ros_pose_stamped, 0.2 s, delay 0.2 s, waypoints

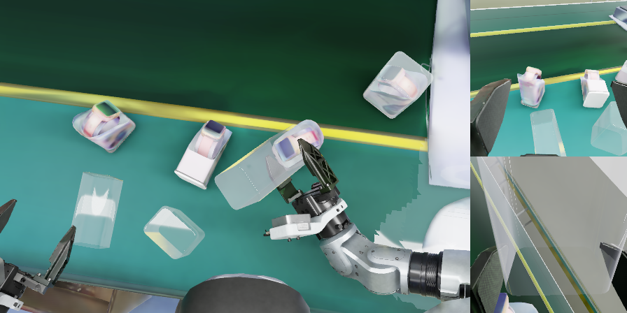R 266 -36 180, 80 58 19, 19 -54 82, 73. L 154 281 254, 89 -35 -29, -36 -93 2, 82. Camera 152 7 874, 15 5 -99, 5 -100 -4
right_pose: {position: {x: 0.2656, y: -0.0357, z: 0.1802}, orientation: {x: 0.438, y: 0.460, z: 0.759, w: 0.140}}
right_gripper: {position: 0.0727}
left_pose: {position: {x: 0.1535, y: 0.2806, z: 0.2545}, orientation: {x: 0.790, y: -0.141, z: 0.586, w: 0.114}}
left_gripper: {position: 0.0818}

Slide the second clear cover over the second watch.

right_pose: {position: {x: 0.2853, y: -0.0462, z: 0.1785}, orientation: {x: 0.608, y: 0.353, z: 0.711, w: 0.000}}
right_gripper: {position: 0.0598}
left_pose: {position: {x: 0.1535, y: 0.2806, z: 0.2546}, orientation: {x: 0.790, y: -0.141, z: 0.586, w: 0.114}}
